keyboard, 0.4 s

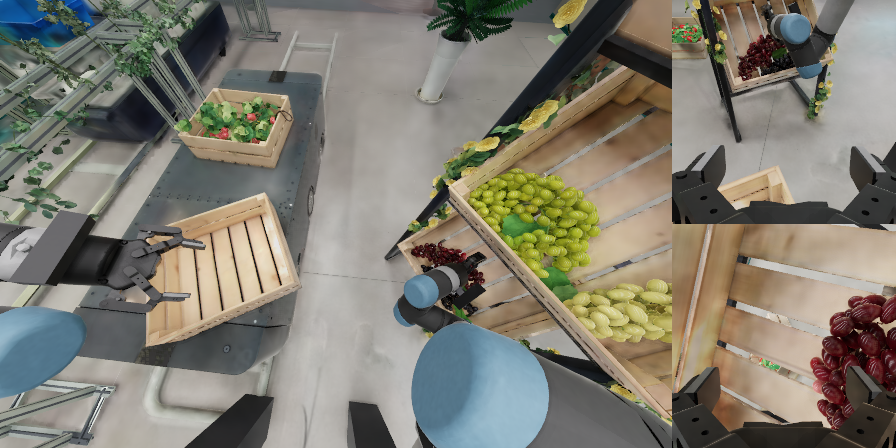R 459 627 147, 86 39 33, -24 88 -41, 85. L -271 363 78, 83 56 0, 0 0 -100, 85. Camera 763, 0 90 44, 100 0 0

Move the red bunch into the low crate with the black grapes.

esc
